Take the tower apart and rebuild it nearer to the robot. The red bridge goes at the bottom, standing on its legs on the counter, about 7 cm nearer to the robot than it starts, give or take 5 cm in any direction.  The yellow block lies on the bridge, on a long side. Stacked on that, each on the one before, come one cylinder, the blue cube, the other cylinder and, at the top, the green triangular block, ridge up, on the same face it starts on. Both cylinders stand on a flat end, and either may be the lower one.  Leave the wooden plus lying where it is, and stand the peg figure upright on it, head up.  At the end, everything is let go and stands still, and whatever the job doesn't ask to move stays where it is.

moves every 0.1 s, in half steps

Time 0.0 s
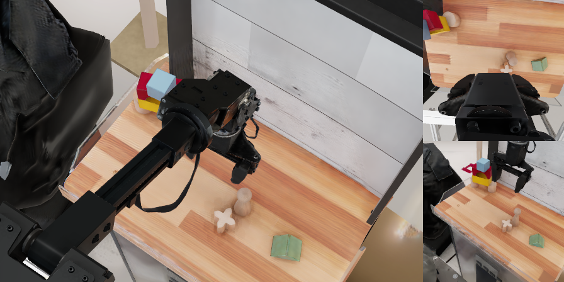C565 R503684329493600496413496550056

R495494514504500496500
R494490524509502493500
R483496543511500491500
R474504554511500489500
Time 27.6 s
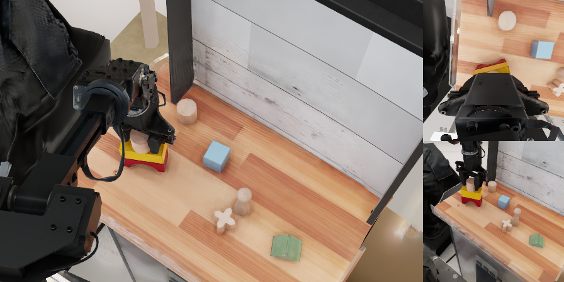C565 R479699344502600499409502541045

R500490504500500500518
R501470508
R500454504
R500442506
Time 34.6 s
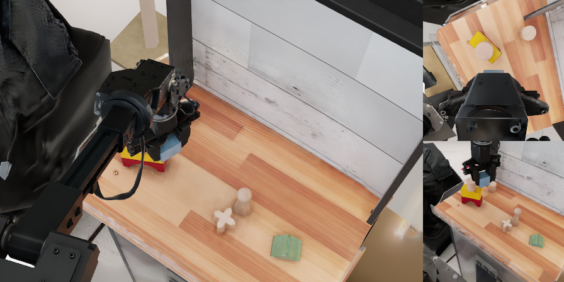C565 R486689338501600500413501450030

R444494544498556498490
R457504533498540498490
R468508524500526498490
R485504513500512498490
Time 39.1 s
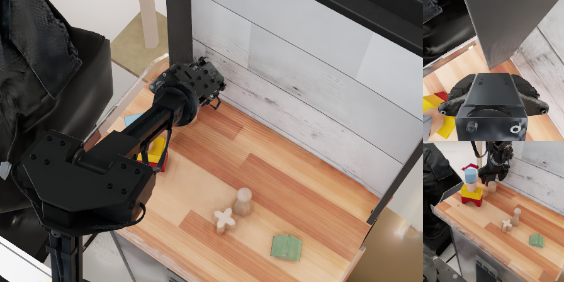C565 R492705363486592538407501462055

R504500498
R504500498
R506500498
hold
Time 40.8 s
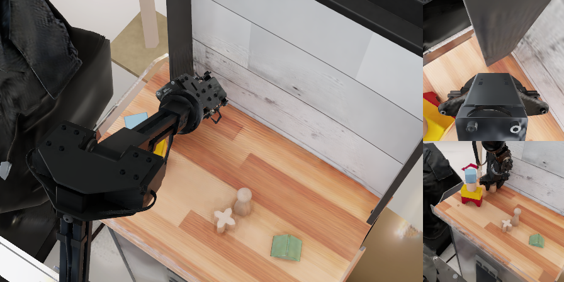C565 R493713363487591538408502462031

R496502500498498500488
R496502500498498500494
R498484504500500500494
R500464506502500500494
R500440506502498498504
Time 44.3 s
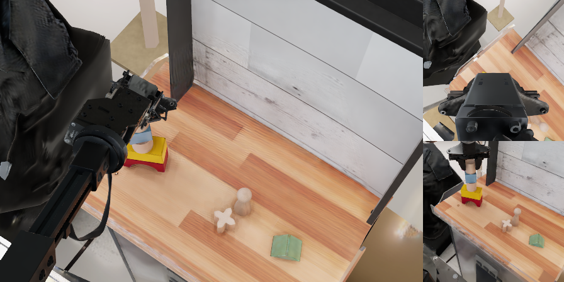C565 R478683345494591540403503478032

R502508498498504504528
R504490500500502502519
R504472502
R504454500
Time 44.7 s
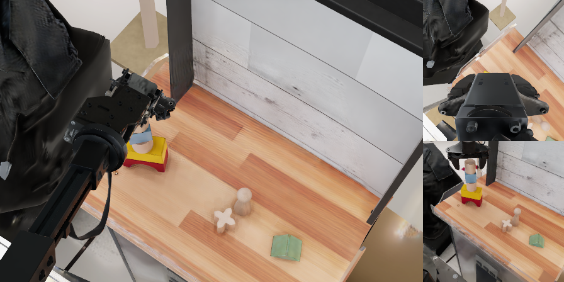C565 R478683345492592539403502478055

R504440502
R514442495500512498500
R523450490498522498500
R540474473492540499500
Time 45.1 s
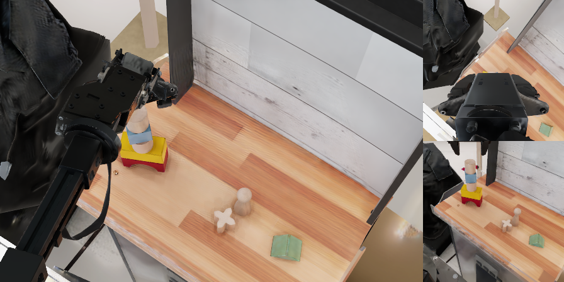C565 R480671343497592539401501490055

R553492462486556501500
R570508449482572503500
R579518446479584506500
R589534437477594508500
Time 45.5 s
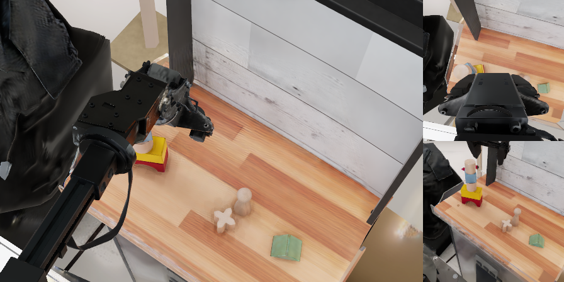C565 R494672335513596526409500542055

R592550433477598512500
R592570431478598518500
R594582429482602521500
R592588433486598521500
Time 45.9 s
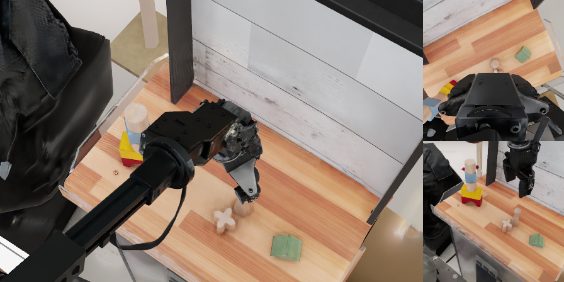C565 R511684323512599506458499591055

R587590439492592521500
R572588448496578522500
R562586453498568520500
R543578465499550514500
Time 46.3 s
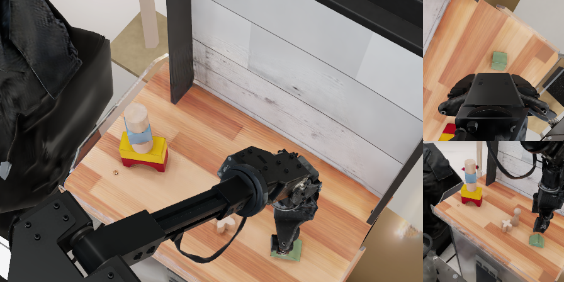C565 R525700313502600499507501600055

R528572474499534510500
R509554485499518508500
R497540490497508508500
R496522494498504506500
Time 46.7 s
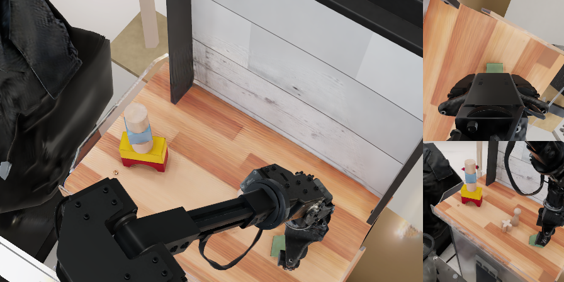C565 R527708311500600499517501599055

R498512496
R498508496
R498508496
R498508496
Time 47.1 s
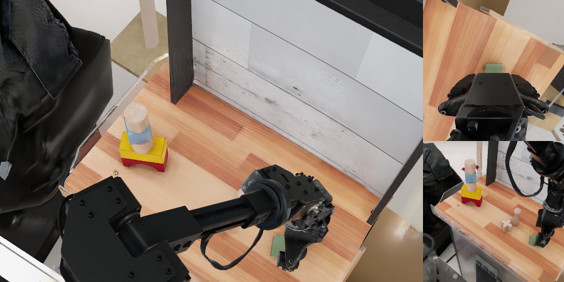C565 R527709311499600499517502598055

R500504496
R498504498
hold
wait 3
R500508500
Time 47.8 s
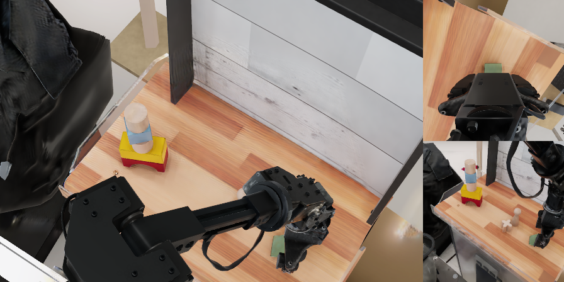C565 R527709311498600499518501598055

R500514500
R498520498
R498524498
R498520500
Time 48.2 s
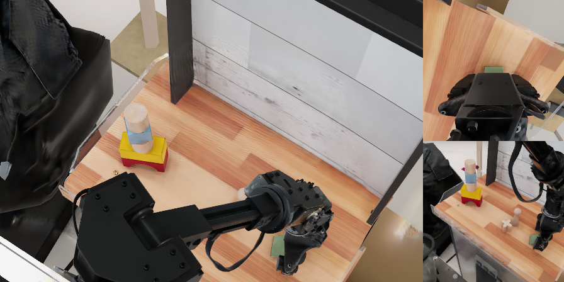C565 R527713311499600499519501598055

R498516498
R498510498500500502488
R500506500500500500488
R500502500500500500472
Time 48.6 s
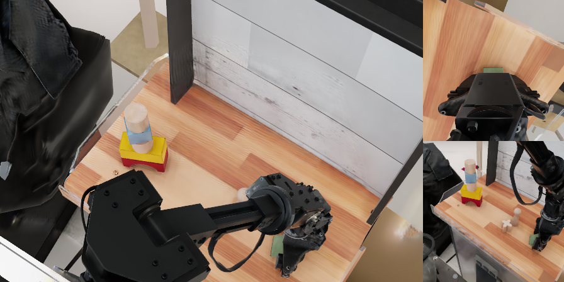C565 R527715311498600499519501598040

R500500500500498500478
R498500498500498500488
R500500500500498500494
R504482502500498498494
R506466504502500496494
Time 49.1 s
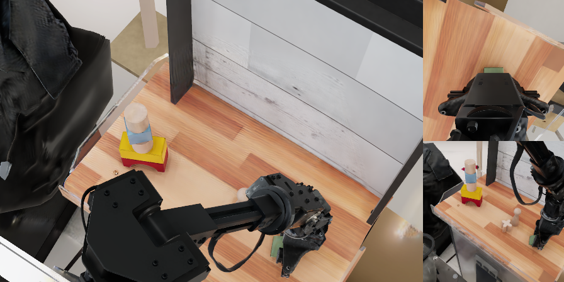C565 R527714311498600499519501598029

R491442515502486498504
R476420526502474498500
R455402539502460496500
R437392555502448494500
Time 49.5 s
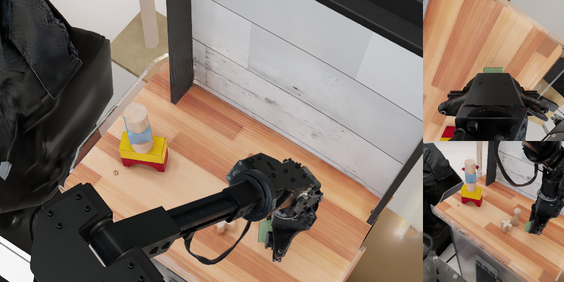C565 R520701314496600498505502600029

R421388564504438494500
R408388571504428494500
R402402574504426494500
R396412576504424496500
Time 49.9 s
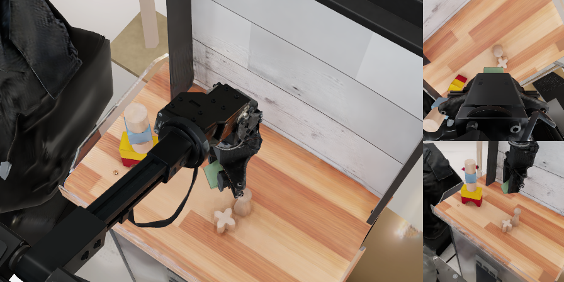C565 R503681327497600498460500592029

R398440572502426498500
R398462570500426498500
R409484559500436498500
R418494552500444498500
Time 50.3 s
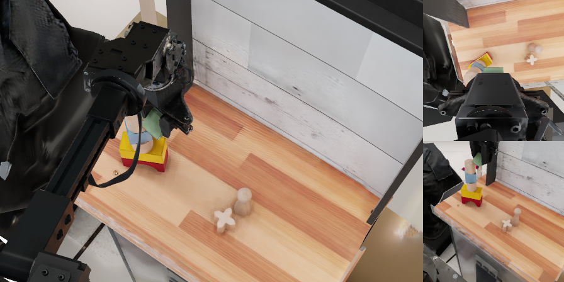C565 R485674340499600500424499565029

R443504538498460498500
R460508527500470498500
R479506512500484500500
R492500505498492500500
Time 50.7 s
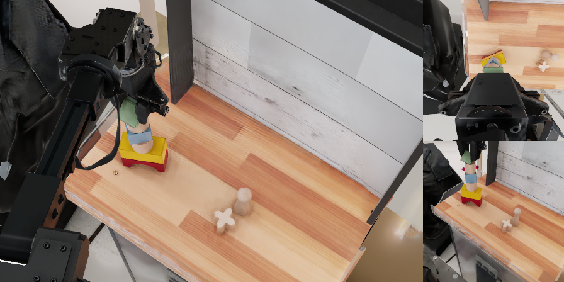C565 R478676343499600498415500553029

R498496504
R500496502
hold
R498496502
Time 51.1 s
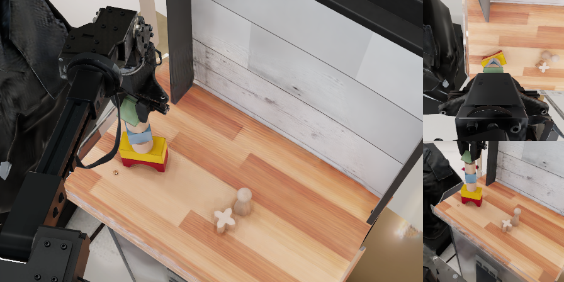C565 R478676344499600498415500553029

R496498502
R498496502
hold
hold
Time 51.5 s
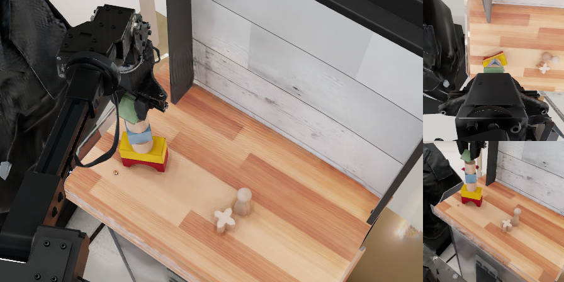C565 R478675344499600499414500552029

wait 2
R500510496
R501522492
R498520494
R498516496
R500510500
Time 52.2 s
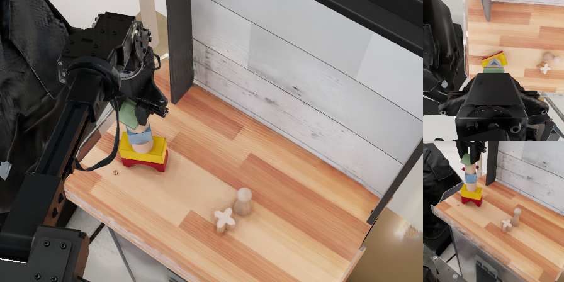C565 R478678344499600499414500552029

R500508500
R500506500498500500527
R500506498498500500527
R500488500500500500517
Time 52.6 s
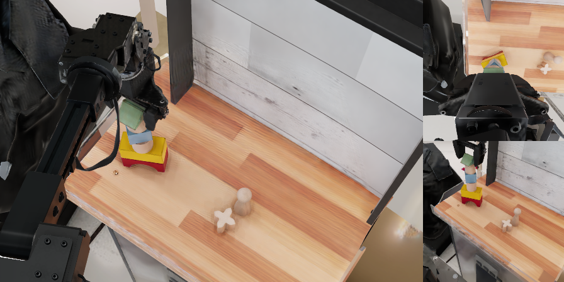C565 R478678344499600498414500552053

R500470500
R498454500
R498442502
R506446498506502498500
